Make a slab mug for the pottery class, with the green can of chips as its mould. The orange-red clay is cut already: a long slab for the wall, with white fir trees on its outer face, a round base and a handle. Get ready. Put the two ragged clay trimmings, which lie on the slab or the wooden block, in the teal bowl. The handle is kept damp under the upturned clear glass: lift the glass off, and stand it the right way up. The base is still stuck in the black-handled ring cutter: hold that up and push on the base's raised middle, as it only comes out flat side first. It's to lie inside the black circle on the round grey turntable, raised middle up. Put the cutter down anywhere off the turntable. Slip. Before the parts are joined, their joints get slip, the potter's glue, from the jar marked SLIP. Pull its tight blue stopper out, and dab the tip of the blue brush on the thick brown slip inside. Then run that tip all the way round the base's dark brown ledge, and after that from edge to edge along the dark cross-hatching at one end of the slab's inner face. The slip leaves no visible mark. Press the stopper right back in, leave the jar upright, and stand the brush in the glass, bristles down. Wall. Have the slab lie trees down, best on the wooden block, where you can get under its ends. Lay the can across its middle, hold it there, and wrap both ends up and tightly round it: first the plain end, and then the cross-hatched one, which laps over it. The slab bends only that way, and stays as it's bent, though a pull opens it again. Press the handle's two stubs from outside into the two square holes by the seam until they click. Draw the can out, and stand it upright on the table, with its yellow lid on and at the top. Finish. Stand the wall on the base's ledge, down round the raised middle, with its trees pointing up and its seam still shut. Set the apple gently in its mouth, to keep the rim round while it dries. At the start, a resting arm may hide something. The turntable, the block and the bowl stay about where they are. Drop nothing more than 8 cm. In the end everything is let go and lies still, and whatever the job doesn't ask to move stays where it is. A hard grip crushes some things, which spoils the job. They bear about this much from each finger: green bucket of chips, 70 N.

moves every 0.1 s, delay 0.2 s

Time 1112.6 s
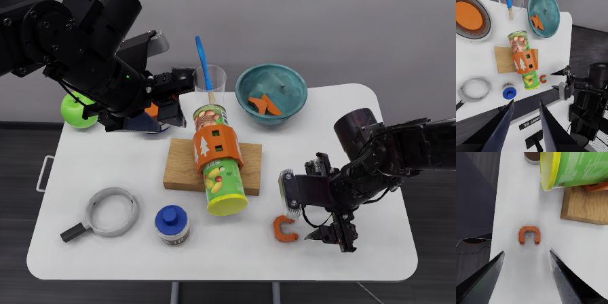C558 R531666316453588497493500600071 L477617336545587519589456492039

R502500501 L504495501501500497500
L504495501501500497500
L504495501501500497500
L504495501501501497500
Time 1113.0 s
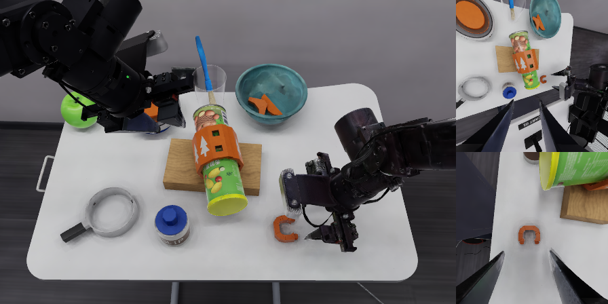C558 R532666316453588497493500600071 L477617335544588519590456493039

L504495501501501497500
L504495501501501497500
L505494501501501497500
L505494501501501497500
L505494502502501497500
L505494502502501497500
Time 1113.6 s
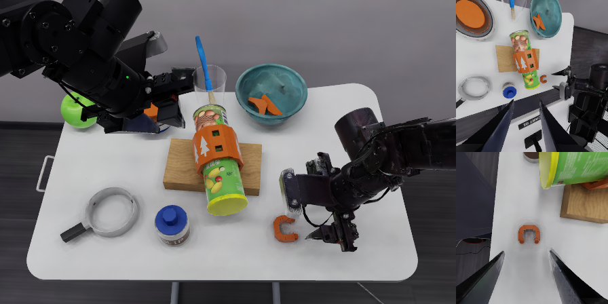C558 R532666316454589497493500600071 L477617335544588519590456494039

L505494502502501497500
L505494502502501497500
L505494502502501497500
L505494502502501497500
L504495502502501497500
L504496501
L502498501
L502499500
